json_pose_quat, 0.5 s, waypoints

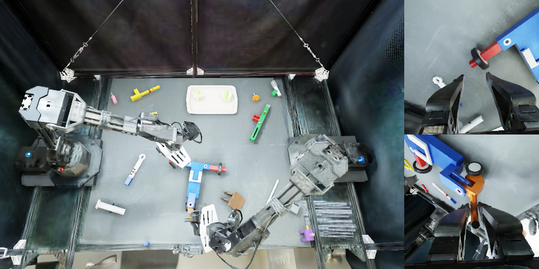R -213 18 78, 48 51 -72, -81 -5 -58, 11. L -8 97 75, 4 9 -100, -73 -68 -8, 35. Camera -319 -5 974, 41 -2 -91, -2 -100 2
{"right": {"position": [-0.213, 0.018, 0.078], "rotation": [0.376, -0.723, 0.579, -0.031], "gripper": 0.011}, "left": {"position": [-0.008, 0.097, 0.075], "rotation": [0.046, -0.915, 0.400, 0.000], "gripper": 0.035}}

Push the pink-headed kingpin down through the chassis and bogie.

{"right": {"gripper": 0.000}, "left": {"position": [0.090, 0.182, 0.072], "rotation": [0.083, -0.748, 0.659, 0.013], "gripper": 0.033}}
